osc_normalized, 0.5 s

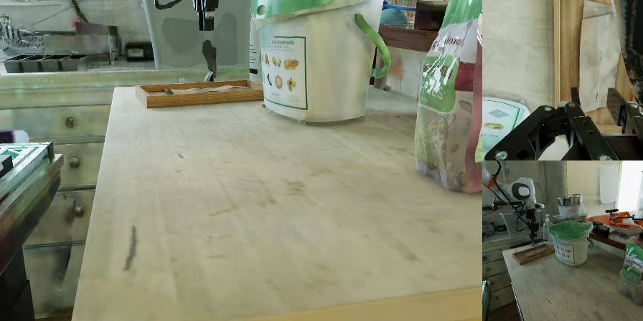R 418 277 160, 1 -3 -100, -25 97 -3, 35. Camera 401 -794 188, 8 95 -29, 100 -8 0

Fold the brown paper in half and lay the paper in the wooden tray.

[0.004, -0.002, 0.001, 0.005, -0.014, 0.000, 0.22]
